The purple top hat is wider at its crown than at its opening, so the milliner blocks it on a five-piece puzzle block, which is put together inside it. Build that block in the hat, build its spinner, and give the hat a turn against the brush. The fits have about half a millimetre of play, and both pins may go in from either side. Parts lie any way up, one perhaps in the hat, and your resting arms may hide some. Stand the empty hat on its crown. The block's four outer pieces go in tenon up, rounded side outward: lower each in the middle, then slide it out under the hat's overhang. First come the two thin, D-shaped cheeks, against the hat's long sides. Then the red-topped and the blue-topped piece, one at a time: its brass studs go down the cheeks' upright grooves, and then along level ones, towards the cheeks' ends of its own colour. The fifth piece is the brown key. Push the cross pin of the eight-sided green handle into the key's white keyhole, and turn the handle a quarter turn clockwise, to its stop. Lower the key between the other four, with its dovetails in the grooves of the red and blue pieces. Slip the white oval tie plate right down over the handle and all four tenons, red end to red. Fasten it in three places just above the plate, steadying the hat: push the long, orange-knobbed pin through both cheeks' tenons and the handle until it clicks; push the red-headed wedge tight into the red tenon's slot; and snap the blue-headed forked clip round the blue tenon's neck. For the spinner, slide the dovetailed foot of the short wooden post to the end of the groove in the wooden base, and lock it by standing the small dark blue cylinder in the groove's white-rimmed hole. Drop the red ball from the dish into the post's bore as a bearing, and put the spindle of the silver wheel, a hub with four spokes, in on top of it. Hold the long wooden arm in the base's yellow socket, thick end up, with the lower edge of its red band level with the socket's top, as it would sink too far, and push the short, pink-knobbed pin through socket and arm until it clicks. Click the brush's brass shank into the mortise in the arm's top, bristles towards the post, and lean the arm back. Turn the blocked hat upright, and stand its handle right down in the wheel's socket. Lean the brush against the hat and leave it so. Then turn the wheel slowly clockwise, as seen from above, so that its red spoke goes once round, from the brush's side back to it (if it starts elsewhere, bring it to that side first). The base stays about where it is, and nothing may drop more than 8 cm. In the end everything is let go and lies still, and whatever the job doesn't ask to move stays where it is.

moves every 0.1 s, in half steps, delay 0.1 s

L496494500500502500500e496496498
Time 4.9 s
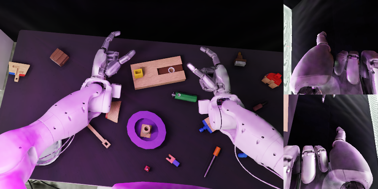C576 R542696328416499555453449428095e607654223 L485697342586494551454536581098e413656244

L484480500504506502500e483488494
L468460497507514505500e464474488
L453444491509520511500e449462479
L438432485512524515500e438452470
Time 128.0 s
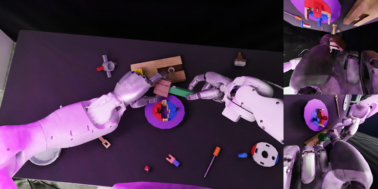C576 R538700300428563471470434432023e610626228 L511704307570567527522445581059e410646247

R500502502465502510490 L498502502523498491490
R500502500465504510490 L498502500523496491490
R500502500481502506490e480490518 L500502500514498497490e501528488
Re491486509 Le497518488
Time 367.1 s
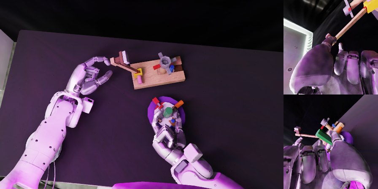C576 R521710286514484598599506487041e601681193 L469697322596498526474504596020e408678214

R500502502500500500460
R500500500500500500460
R500500500500500500480
R500500500500500500480
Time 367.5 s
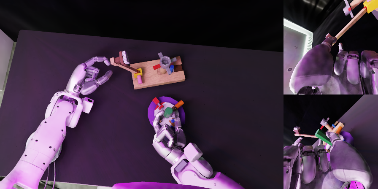C576 R521711286514484598599506487024e601681193 L469697322596498526474504596020e408678214

R500500500500500500480
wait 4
R496496502502498498490e500500502
R489486505507492491490e501498508
R479474510516486484490e502494516
R471464513521480476490e504490522
R464458516527476467490e505488528
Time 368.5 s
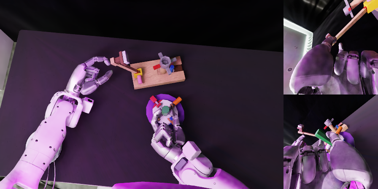C576 R518707288504476597600497495024e601680195 L469697322596498526474504596020e408678214

R462456516532474460490e505484532
R464456518535474452490e508482533
R470460519536476446490e508478535
R476464523538480444490e508476535
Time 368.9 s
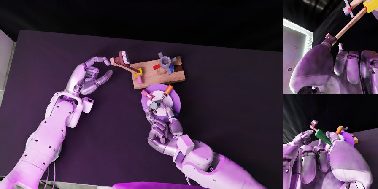C576 R509698291475458587593464510024e603676202 L469697322596498526474504596020e408678214

R483468528542484441490e506474536
R494470533542488439490e508474535
R502470536542494439490e507472531
R510468539540498443490e507472529
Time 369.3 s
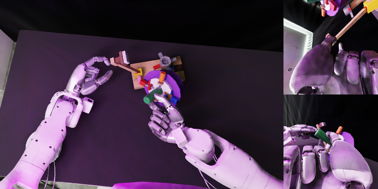C576 R506692297444453569566425502024e604671209 L469697322596498526474504596020e408678214

R514468541539502450490e507474525
R516468538536504458490e504478522
R516470533528504465490e504480518
R515476525521504474490e503484512
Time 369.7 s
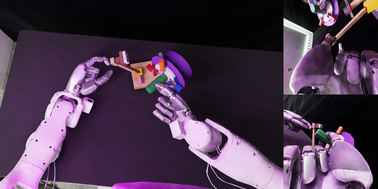C576 R509686305428460557532408477023e605666215 L469697322596498526474504596020e408678214

R510484515515502486490e503492506
R503492506506502495490e500498502
R500496502
hold
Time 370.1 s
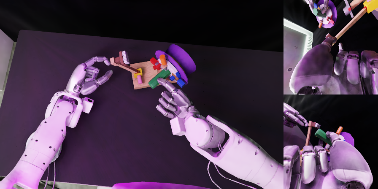C576 R510684307426462556526408472023e605664216 L469697322596498526474504596020e408678214

R500496500
R500496500
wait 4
R500500504502500498490e500500502
R505506510507500491490e496498504
R508514519514502482490e495498509
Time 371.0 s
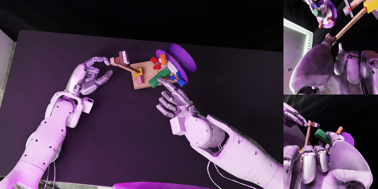C576 R511684308425463555523408469023e605664217 L469697322596498526474504596020e408678214

R511520529521504474490e490498515
R516522536527506467490e488498517
R518522540532504460490e486496520
R516522540535504456490e484496524
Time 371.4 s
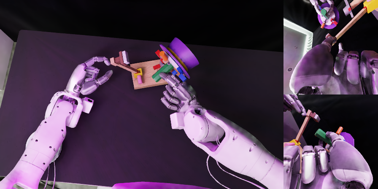C576 R514689314420470551504412453023e603664219 L469697322596498526474504596020e408678214

R517520542539502454490e482494524
R514518541541500451490e481494526
R514514539543498449490e481492526
R510512535543496449490e481490526
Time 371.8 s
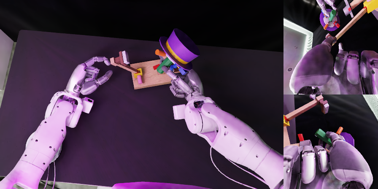C576 R517693323412486545475434429023e599662225 L469697322596498526474504596020e408678214

R508510533543496449490e480490524
R503508528539494452490e480490522
R502506522535492456490e484490520
R502506518530492463490e486492518
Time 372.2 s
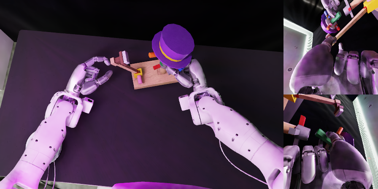C576 R519695330408507539461471413023e595660229 L469697322596498526474504596020e408678214

R502506514525494469490e487494513
R501504510518496478490e491494511
R501502506511498487490e495496507
R500500504506498495490e496500502
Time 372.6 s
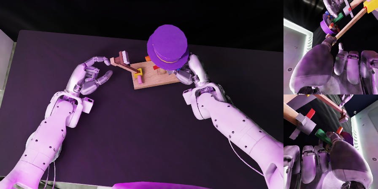C576 R519697332409520537461495408023e593659232 L469697322596498526474504596020e408678214

hold
hold
hold
hold
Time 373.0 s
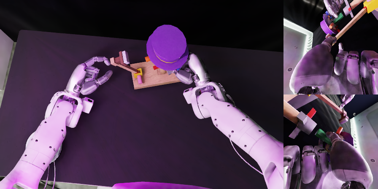C576 R519697332409520536462495408023e593659232 L469697322596498526474504596020e408678214

R502504500
R502508500
R502508502
R502506502498498502490
R502506500
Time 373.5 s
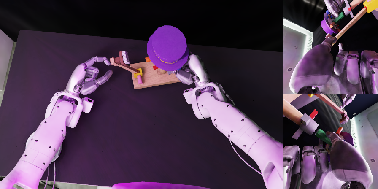C576 R520698332409520536462495408023e592660232 L469697322596498526474504596020e408678214

R502506500
R500506500
R500506500
R500506500e495514492
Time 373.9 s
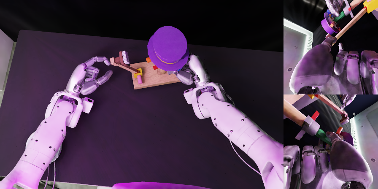C576 R520699332409519536463495407023e592661232 L469697322596498526474504596020e408678214

Re497514492
R500506500
R500506500
R498504500
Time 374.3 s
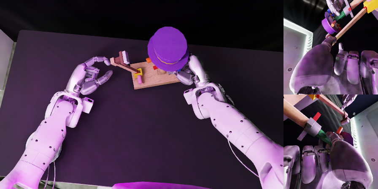C576 R520701332409519536463494407023e591663231 L469697322596498526474504596020e408678214

R500504500
R500506498
R500504500
hold
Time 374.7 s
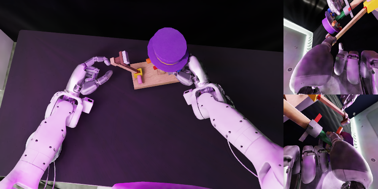C576 R520701332409519536463494407023e591663231 L469697322596498526474504596020e408678214

Re499508494
Re499508494
hold
hold
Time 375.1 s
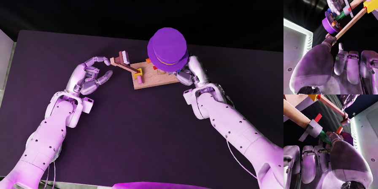C576 R520701332409519536463494407023e590664231 L469697322596498526474504596020e408678214

R500502500
R500506500
R500508498
R500508500
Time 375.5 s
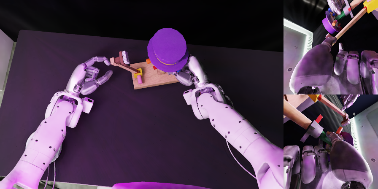C576 R520702332409519536463494407023e590664231 L469697322596498526474504596020e408678214

R500508500
R500506500
R500506500
R500508500
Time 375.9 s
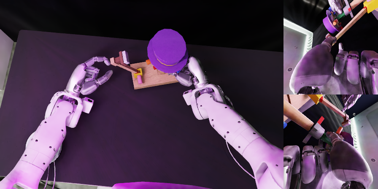C576 R520704332409519536463495407023e589665230 L469697322596498526474504596020e408678214

R500508500e493516491
Re497514492
hold
hold
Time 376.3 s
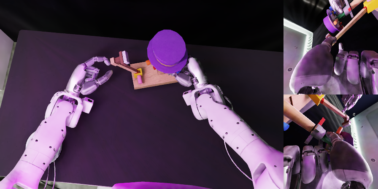C576 R520705332409519536463494407023e588667230 L469697322596498526474504596020e408678214

hold
R500500500500500500517
R500500500500500500517
R500500500500500500515
hold
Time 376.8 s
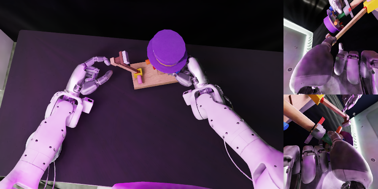C576 R520704333409519536463495407033e588667230 L469697322596498526474504596020e408678214

hold
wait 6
R521496492e519498488
R560488475e553494468
R571488472e558490462
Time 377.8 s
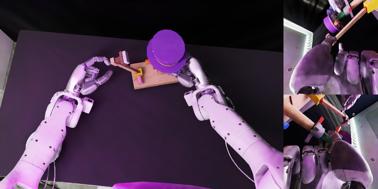C576 R523704331408519535463494407035e590667228 L469697322596498526474504596020e408678214

R539494486e530494481
R510498497
hold
hold
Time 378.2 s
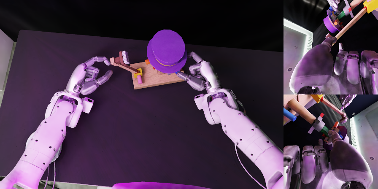C576 R530702328409519536463494407035e597666224 L469697322596498526474504596021e408678213

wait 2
L510504495495502492500e504504498
L524508483486506481500e509510493
L528508479484508482500e509510491
L513504489493504491500e504504496
hold
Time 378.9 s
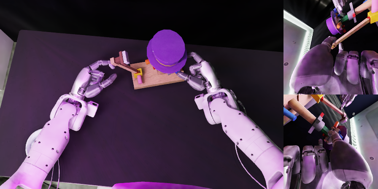C576 R530702328409519536463495407035e597666224 L473698319597490523478515596021e409679213

hold
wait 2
L504496502
L510494503
L512494503
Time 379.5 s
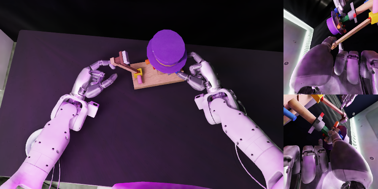C576 R530702328409519536463494407035e597666224 L474698319597490523478515596021e409679213

L512494503
L517492504
L521490504
L521488504
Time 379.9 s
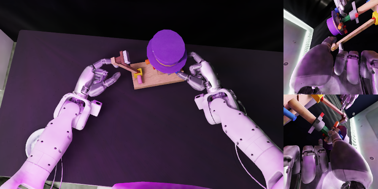C576 R530702328409519536463494407035e597666224 L477696320597490523478515596021e411680214

L521488504
L523490504e516510498
L524492501e518512498
L524492501
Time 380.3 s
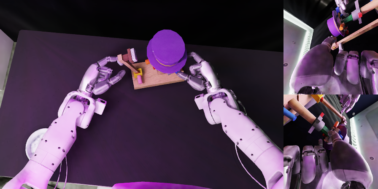C576 R530702328409519536463494407035e597666224 L482694321597490523478515597021e413681214

L521492504
L512494503
L508498501
L510500501
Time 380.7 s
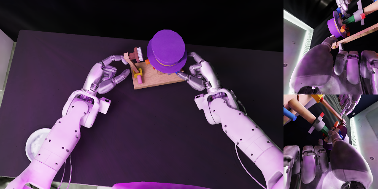C576 R530702328409519536463494407035e597666224 L485692321597490523478515596021e414682215

L510498501
L510498501
L510498501
L510498501
